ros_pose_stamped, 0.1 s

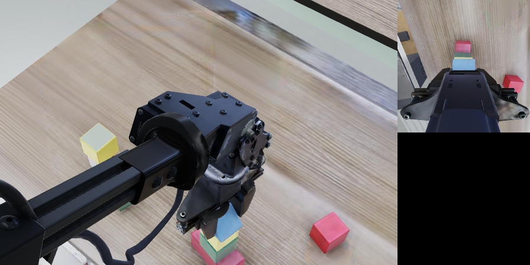R 205 11 108, 2 1 -100, 98 -21 1, 29. Camera -4 -127 603, 45 36 -82, 62 -79 0
pose: {position: {x: 0.2051, y: 0.0106, z: 0.1078}, orientation: {x: 0.778, y: 0.628, z: 0.009, w: 0.001}}
gripper: {position: 0.0287}

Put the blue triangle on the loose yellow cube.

pose: {position: {x: 0.2047, y: 0.0100, z: 0.1068}, orientation: {x: 0.781, y: 0.625, z: 0.009, w: 0.001}}
gripper: {position: 0.0420}
